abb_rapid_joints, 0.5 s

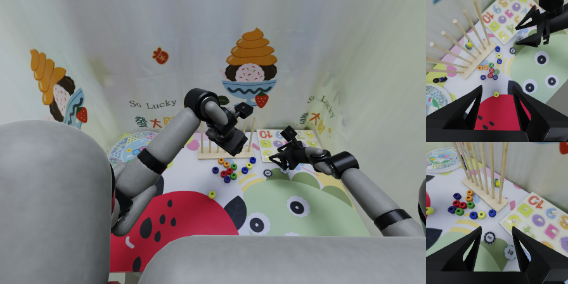R joints 5 38 -6 -108 10 27 -39, 551 -183 104, 55 57 -62, 72 -70 0, 59. L joints -18 20 -31 -122 49 89 19, 481 2 231, 33 -33 -89, -70 -71 0, 59. Torso joints 698. Base. Camera 64 58 682, 69 1 -72, 1 -100 0
T_ROB_R: MoveAbsJ [5.2,38.5,-6.4,-107.8,9.5,26.7,-39.1], vmax, fine, tool0;
T_ROB_R: g_MoveTo 59.0;
T_ROB_L: MoveAbsJ [-18.1,19.9,-30.7,-122.3,49.2,89.0,19.1], vmax, fine, tool0;
T_ROB_L: g_MoveTo 58.9;
Set_torso [698.1];
Set_base [0.0,0.0,0.0];

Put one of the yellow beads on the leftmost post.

T_ROB_R: g_MoveTo 59.8;
T_ROB_L: g_MoveTo 59.8;
Set_base [13.0,-1.3,0.0];
